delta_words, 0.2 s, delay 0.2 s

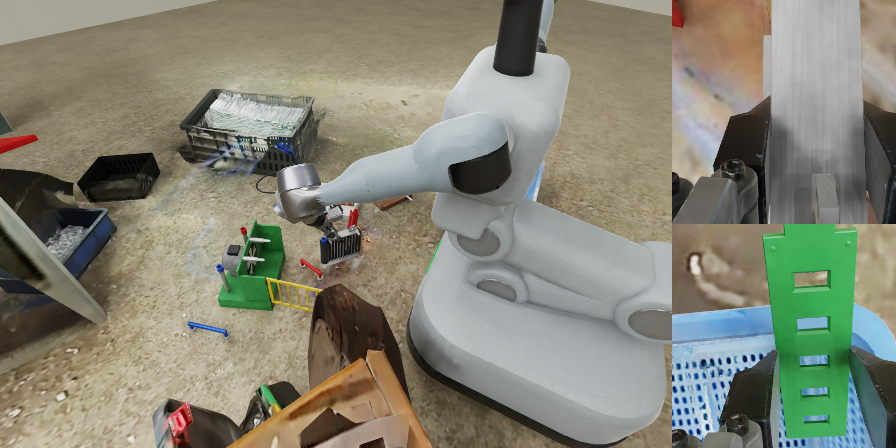R 489 889 1128, -8 99 -10, -86 -1 52, 29. L 13 983 897, 52 83 21, 38 0 -92, 29. Camera 1090, 0 71 70, 100 0 0

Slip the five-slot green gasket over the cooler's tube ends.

R left 25 down 1 near 14 tipnear 1 cw 3 tipleft 1 close 29 L right 10 up 1 away 2 cw 1 tipright 1 close 29
